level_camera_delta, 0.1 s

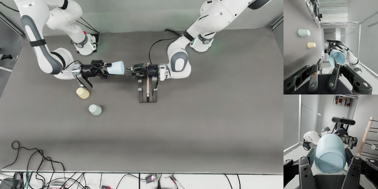R -191 616 382, 100 -9 -1, 9 98 -18, 63. L -103 651 383, -100 1 0, -1 -100 0, 47. Camera 940, -4 94 34, 100 4 0

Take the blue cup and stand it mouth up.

R500500500500500500460 L501497502501499501501
